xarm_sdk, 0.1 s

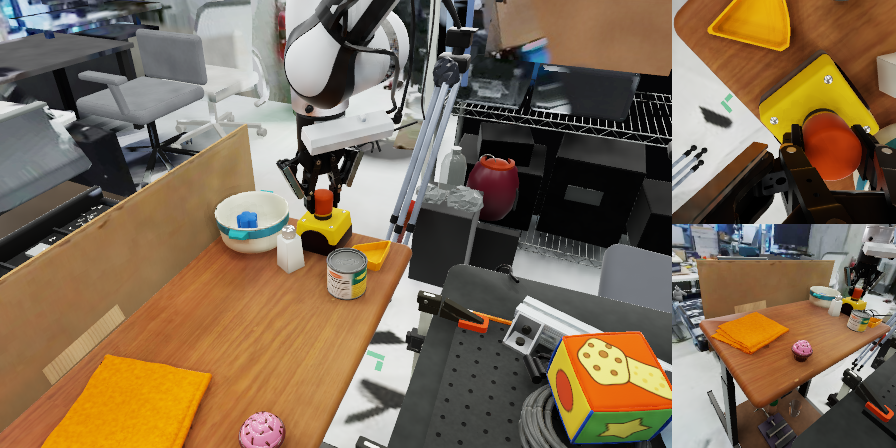R 580 -209 86, 0 -1 -100, 62 78 -1, 39. Camera 254 422 507, 36 -76 -55, -90 -43 0
arm.set_servo_cartesian([580.2, -208.8, 86.0, -179.7, 0.3, 141.6])
arm.set_gripper_position(370)

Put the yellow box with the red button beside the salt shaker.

arm.set_servo_cartesian([578.9, -208.0, 86.6, -179.8, 0.2, 141.6])
arm.set_gripper_position(66)
